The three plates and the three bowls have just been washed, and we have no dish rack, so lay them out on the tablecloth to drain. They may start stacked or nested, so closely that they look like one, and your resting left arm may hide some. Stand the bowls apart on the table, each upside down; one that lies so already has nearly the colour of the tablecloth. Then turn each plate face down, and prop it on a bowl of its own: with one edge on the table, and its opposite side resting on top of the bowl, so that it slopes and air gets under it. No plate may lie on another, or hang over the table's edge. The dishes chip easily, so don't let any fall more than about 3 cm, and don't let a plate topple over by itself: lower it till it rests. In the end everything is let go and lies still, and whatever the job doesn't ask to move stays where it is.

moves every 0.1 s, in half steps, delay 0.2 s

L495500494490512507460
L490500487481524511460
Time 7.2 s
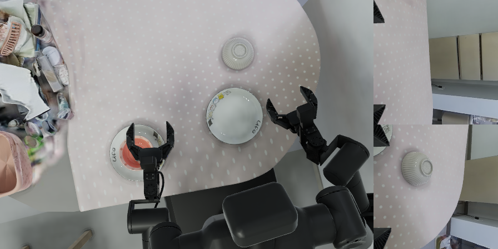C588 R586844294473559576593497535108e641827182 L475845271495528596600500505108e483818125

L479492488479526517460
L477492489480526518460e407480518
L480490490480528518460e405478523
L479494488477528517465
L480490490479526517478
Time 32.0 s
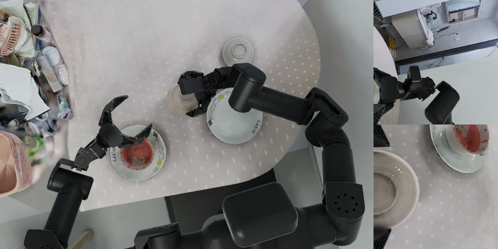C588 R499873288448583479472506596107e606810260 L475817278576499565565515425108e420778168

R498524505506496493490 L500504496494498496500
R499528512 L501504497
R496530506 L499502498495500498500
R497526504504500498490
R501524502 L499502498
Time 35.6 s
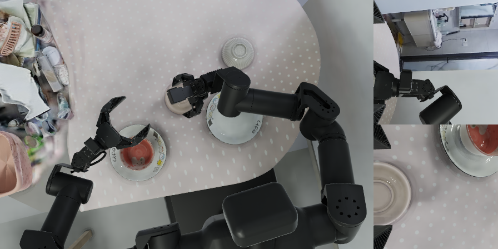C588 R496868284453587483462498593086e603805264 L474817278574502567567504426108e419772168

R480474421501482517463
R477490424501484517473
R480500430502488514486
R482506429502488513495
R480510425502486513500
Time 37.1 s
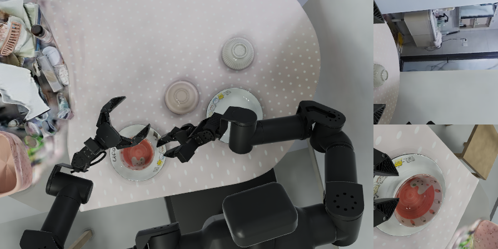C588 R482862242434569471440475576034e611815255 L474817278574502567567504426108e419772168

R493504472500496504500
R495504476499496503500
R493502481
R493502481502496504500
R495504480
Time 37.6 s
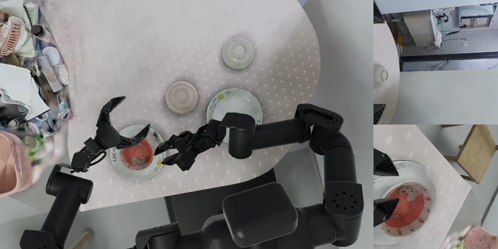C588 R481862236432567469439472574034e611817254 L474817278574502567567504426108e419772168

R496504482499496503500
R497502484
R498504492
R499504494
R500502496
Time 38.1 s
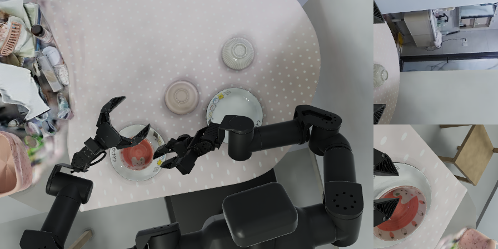C588 R480862233432565467438471572034e610818253 L474817278574502567567504426108e419772168

R500502496
R500502496
R499502498
hold
hold
hold
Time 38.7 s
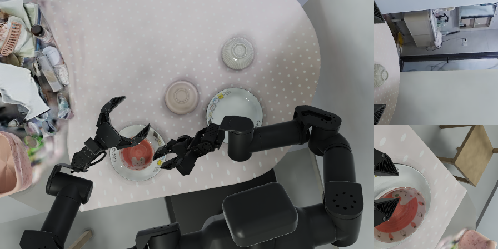C588 R480863233432565467437471572034e609818253 L474817278574502567567504426108e419772168

R483518493
R468534484
R465538477
R469532482
R475526485
R487514491
R490512494
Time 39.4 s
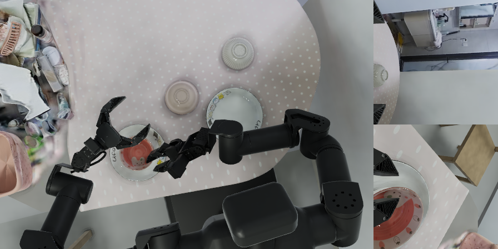C588 R472870229432565467438471572034e603821250 L474817278574502567567504426108e419772168

R487512495
R488512493
R490510494
R491510495
R491510495
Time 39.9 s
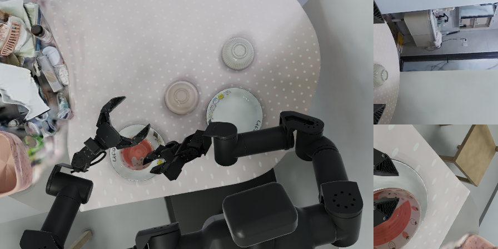C588 R469873228432565467438471572034e600822249 L474817278574502567567504426108e419772168

R491508495
R491508495
R495504498500500500466
R499500498500500500466
R500500500500500500476
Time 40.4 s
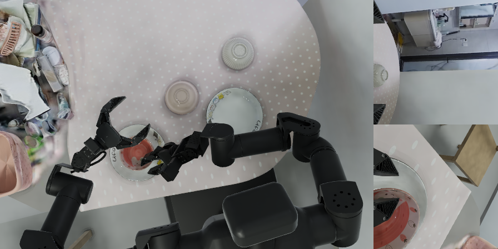C588 R467875227432565467437471572024e598822248 L474817278574502567567504426108e419772168

R500500500500500500494
R500500500500500500494
R500500500500500500494
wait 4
R500472500486506502494 L504502505
R500446500471512505494 L508504507
R498430505466516507494 L510502511
R497430508464516508494 L510500511
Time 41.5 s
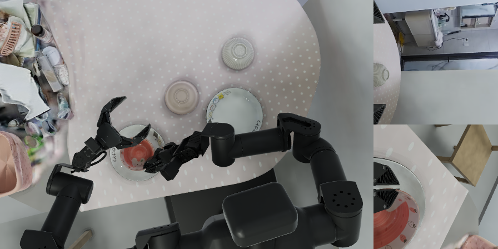C588 R468871226430562464441478577007e599823247 L475818278575503567567503425108e420773168

R502436514463516506494 L508500512
R507444523465516506494 L509500514
R512452539466516507494 L509500514
R516460548464516508494e528502498 L506500513
R519466559463516506494e529500500 L506500513
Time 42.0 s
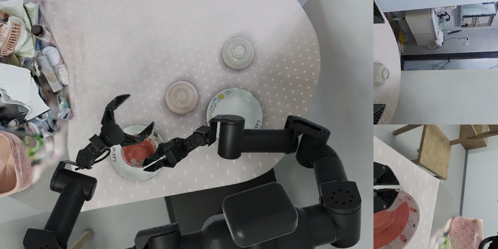C588 R469857230422545456452503588007e604826243 L477820280575503566566503425108e420777168

R523472567467516505494 L507500514
R521470563465516506494 L507500514
R522470560465516506494 L506500513
R521470563465518506494 L506500513
R523470562465518506494 L506502513
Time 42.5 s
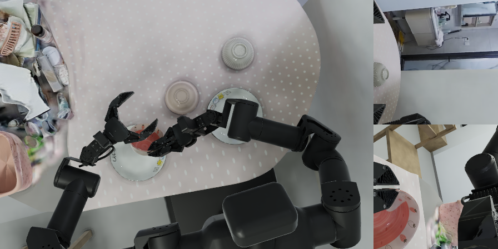C588 R475850243415526455463531588007e610827241 L480821282575502566566503425108e421781168

R525472561465516506494 L506502513
R523472562465516506494 L507500514
R523470562465516506494 L507500514
R523470562465516506494e512496503 L506500513
R523470562465516506494e512496503 L506502513
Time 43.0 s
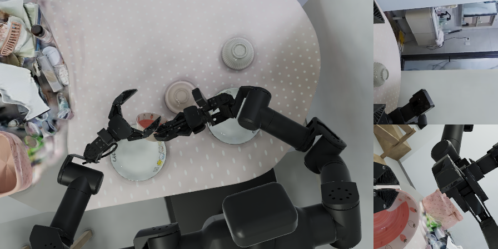C588 R480843258408509462473557578007e613829239 L482823284575502566566503425108e422785169

R526472563467516505494 L507502514
R524468564466516507494 L507500514
R524470560465516506494 L506500513
R522470560465516506494 L506502513
R524466560466516507494 L506504513
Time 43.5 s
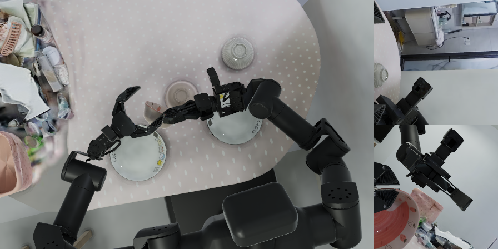C588 R486837272403495474480579559007e614829238 L485824287575502566566503425108e423789170

R525468561464516508494 L506504513
R524468560464516508494 L506504513
R524468560465516506494e509498500 L508504512
R524466560465516506494e512498501 L508504512
R523474558469514506494 L508504512
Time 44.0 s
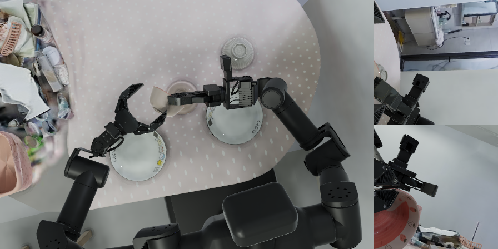C588 R492829286402484491482593532007e614830236 L487825289575502567566503425108e424792171

R521474548474512506494 L505502511
R515478535478510504494 L504502509
R509484520488506503494 L501502506
R509486518491504504494e512496506 L500500504
R509484520489506505494e514494507 L500500504
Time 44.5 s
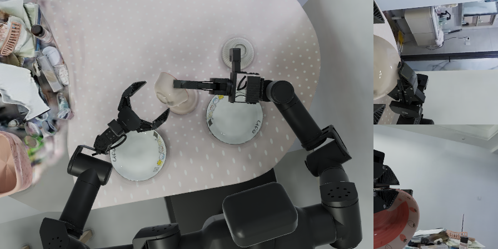C588 R496826296402482505483598514007e615830235 L488826291575502567566503425108e425795172

R508488521492506502494 L503500505
R506486513492502502494 L503502505
R506486513493502503494 L501500506
R508486516493504503494 L500500504
R508486516493504503494 L500500504
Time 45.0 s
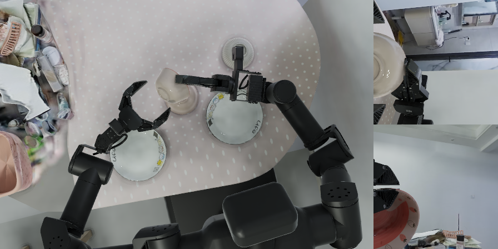C588 R497824299402481509481598506007e617830235 L489827291575502567566503425108e425795172

R507486514495504503494 L500500504
R502488510e512494506 L500500504
R503488505e510494506
R500490500
R499488503
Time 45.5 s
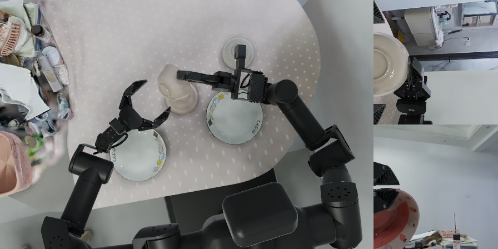C588 R498824302403481513481598502007e618830235 L489826292574502567567503426108e425796172

R501488502
R501488502
R501490502
R501494502
R501496502
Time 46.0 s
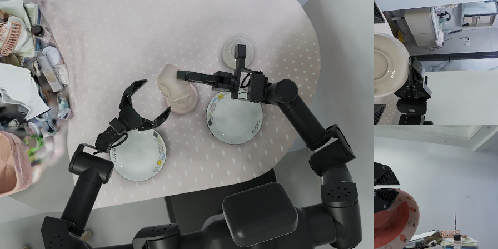C588 R498823302403481513481598502007e618829236 L489827292574502567567504426108e425796172

hold
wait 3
L514510511
L526516521
L526514521
L512506512
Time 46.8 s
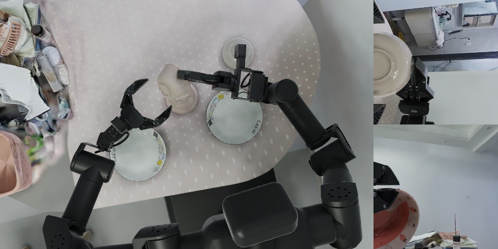C588 R498822302403480513480598502007e618829236 L492829294574502567567503426108e426798173

L510506511
L512508512
L514506511
L511506508
L509506509
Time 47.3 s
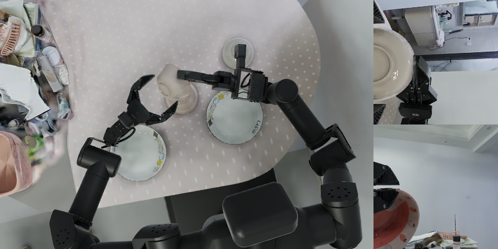C588 R498822302403480513480598502007e618829236 L495831297574502567567504426108e429803176

L509506509
L511506508498500501500
L507504506
L504498503500500500467
L503498501500500500467
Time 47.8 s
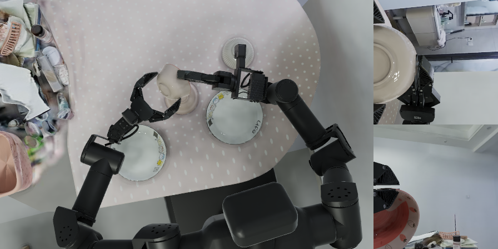C588 R498822302403480513480598502007e618829236 L497833299574503567567503426108e430805178

L502498499500500500469
L502498499500500500469
L502498499500500500469
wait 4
R499502498500500500528
R499502498500500500528
R499502498500500500523
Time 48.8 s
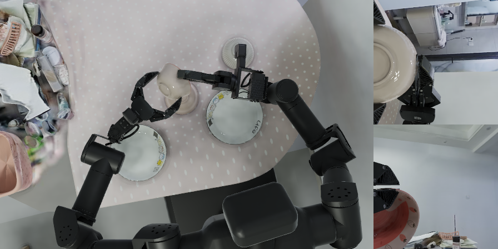C588 R499822302403480513480598502010e618829236 L498832299574503567567503426106e430805178

R500504500499500498509
hold
hold
hold
hold
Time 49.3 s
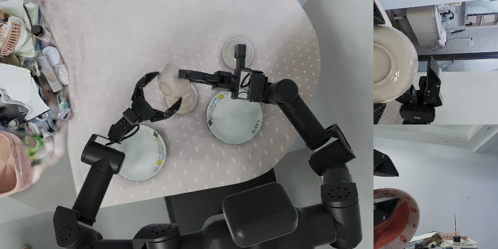C588 R498822302403480513480598502033e620829235 L498832299574503567567503426106e430805178

R529510500
R557520499499502498500
R572530503497504495500
R564534485492508488477 L485518496493500508490
R556538469490512483477 L471534494484500518490
R544536461490510485483 L471532494484502518490
R541536461491510482494 L473524495486502518490
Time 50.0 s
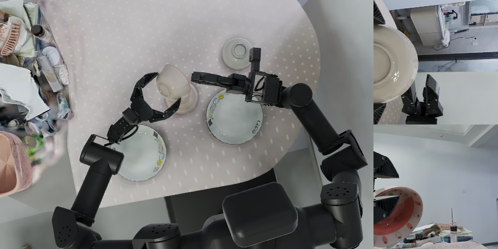C588 R512828299402488518488599499016e630829228 L495837298574512566567503426106e429803178

R541536456490514478500 L471530494483502521490
R538534455489512481500 L471528496484502518490
R537536452489512481500 L473526495486502518490
R539538452487514477500e528494418 L470532492485502520490
R537536452488512479500e523494423 L472528493484502518490
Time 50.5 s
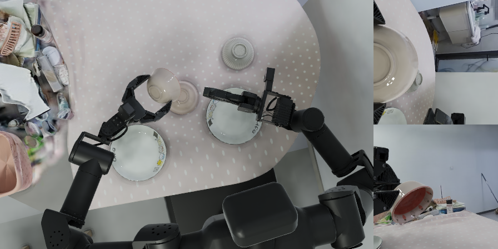C588 R522837288404507528505599491011e640829210 L487845296571533562565503424106e425796178

R538534455489514481500 L471526496484502518490
R542538453490514478500 L471530494483502521490
R538536455489512481500 L471528496486500518490
R543536460488512479500 L471526496486502518490
R549538459489514477500 L468532493483502521490
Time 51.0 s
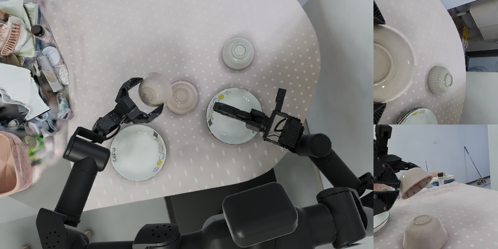C588 R531846277411528536521595479011e646826193 L480854294564554555564503423106e424792180

R545532463490514478500 L472526498484500518490
R547534464488512479500 L475526499486502518490
R553536466488514479500 L471530496484502518490
R552534469488514479500 L471528496484500518490
R551534467488512479500 L472528498484502518490
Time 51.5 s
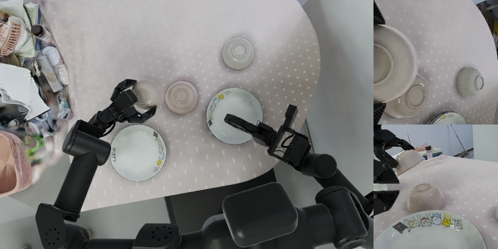C588 R543855268424549543537587467011e650820179 L472864292554572544562502421106e424792184

R553534468490514478500 L471532496484502518490
R550534470489514481500e494478450 L472530498486500518490
R549532468489512481500 L471532496486500518490
R555534472490514478500 L471534496485502516490
R551532471489514481500 L473532495487502515490
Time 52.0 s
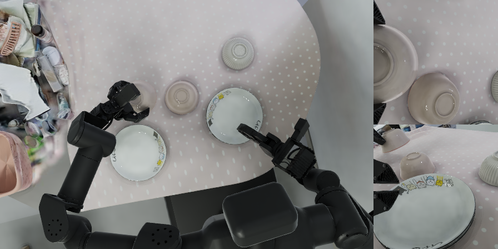C588 R555863260439566545548575455011e651814168 L464872290541585533561501421106e425794190

R528518480492508488500 L485518501494500510490
R521514483494506492500 L489520501
R524516486495506489500 L484526499498500501490
R524518484495506489500 L482530495
R519512489495506494500 L489526496496498502490
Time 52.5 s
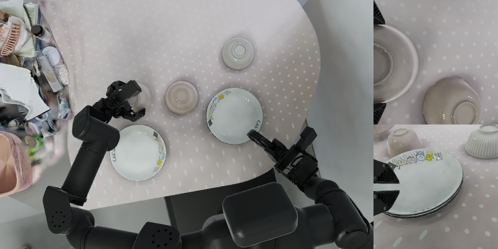C588 R564869255452576544553565446011e650811162 L459879289535590527560501420106e427795193

R515510490496504495500 L492520497
R514508493497504495500e489498485 L494516496
R514508493497504495500e486500485 L492514497
R513508494497504495500 L493514499499500503490
R513508496497502495500 L493514499
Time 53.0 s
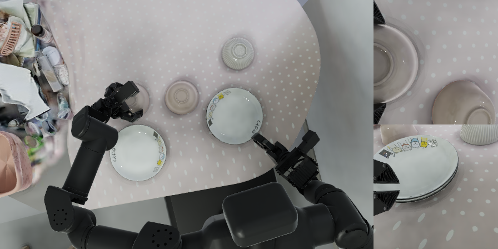C588 R567871252457579543554561442011e648810159 L457884289535590526560500420106e428797194

R511506495498502496500 L495514498
R507504497 L496508500
R505502497 L497504499
hold
hold
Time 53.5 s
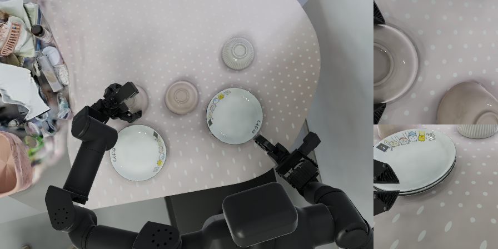C588 R569872251459581543555559441011e647809158 L456886288534591525560500420106e428797194

hold
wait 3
R496510506 L500500500500500500514
R492518511
R490520511 L499472498
R491514509 L499450498500498500500
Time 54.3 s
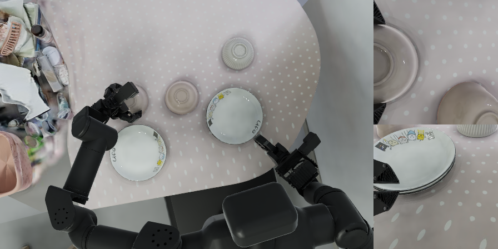C588 R569874252460581543555559441011e647810158 L456886288534591525560500420107e427797194

R494512505 L497440504
R494510505 L499452503
R495506503 L500470500
R495506503 L499478494498494496460
R495508503 L499480489497492495460
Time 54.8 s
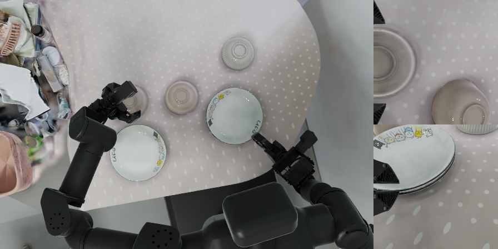C588 R568876254460581543555559441011e645813159 L456876288533591526561500421107e426793192

R495508504 L496480491498492496460
R495508504 L498486490499494498460
R495506503 L498486492499494498460
R496506502 L498488492498494496460
R496506502 L498488492498494496472
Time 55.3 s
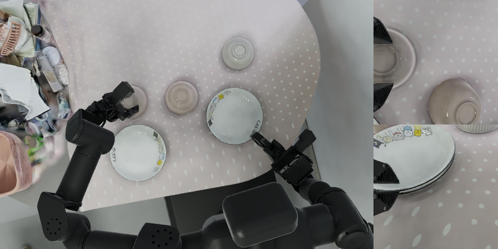C588 R567878254460581543555559441011e644814160 L456872285535590526566497425047e424791190

R496506502 L496488491499494498486
R495504503 L499492494500498500495
R496502502500500500489 L499496498
R497502499500500500489
R497500499500500500494
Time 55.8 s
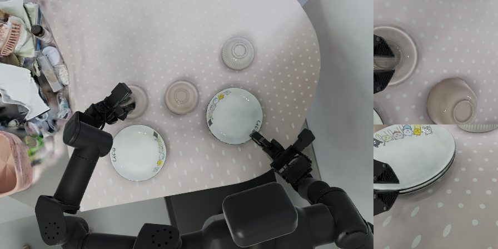C588 R567879255460581543555559441006e644815160 L456870284535590527568496427020e424790188

hold
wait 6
R506486493496500497497 L498482481497486493500
R511472486494500496497 L494466461494472487500
R514468487496500495497 L488462457496470487500
R515474489498500496497 L492470464497476488500
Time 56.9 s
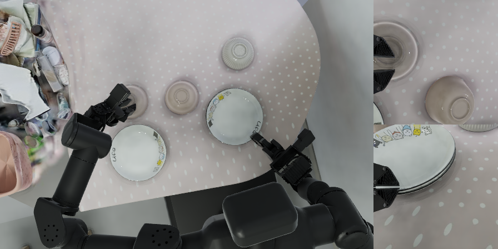C588 R568877253462583541556556439004e644814160 L456866280537588529575490434020e423788186

R512478492499500498497 L492480469496480491500
R508484498 L496488482496488497500
R506488499 L495492485496490497500
R510488498500500500497 L499488485497490495500
R509490496 L493488486498490496500
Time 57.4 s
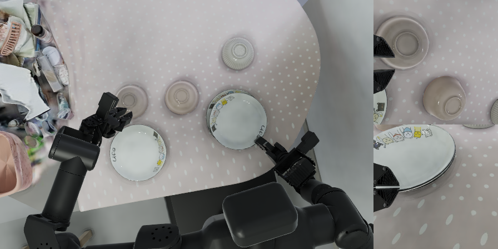C588 R570874250464585539558553438004e646812159 L455861273539586532583481448020e420781178

R508492498501500497497 L497490488501492497500
R507492497 L497492488499492498500
R507492497 L497494488498492496500
R507494497500502500497 L498492490498494496500
R508494498e496496491 L496494491499494498500
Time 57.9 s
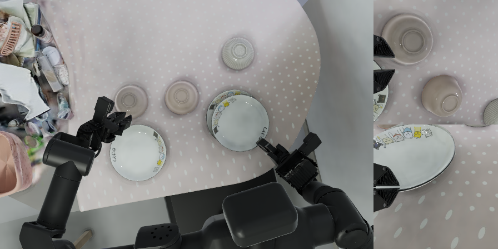C588 R572873248465586538559552438004e647810158 L455858270540585534586478455020e419776174

R504494500 L497496495
R503494501
R502496504
R502496504
R502496504
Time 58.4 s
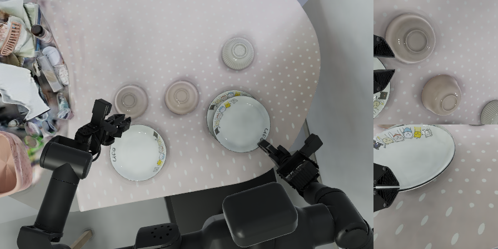C588 R573872247465586538558551437004e646809157 L454857269539585534587477457020e419773173

R502496504
R502496504
R499496503
R499496503
hold
R498498501500500500514 L498484481497486493500
R500498500500500500513 L495470462494472487500
R502502499499500498510 L488482470495482494500
R498510501 L492490469495486494500
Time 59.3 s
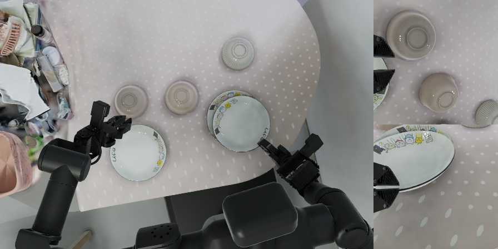C588 R573871248465585538558552437012e646809157 L454853266540583538590472467020e419767170

R495514504 L500486467495480489500
R495514504 L490486465495480494500
R497510504 L496494473496488495500
R496510502 L496498478496490495500
R496510502 L498496481497490495500
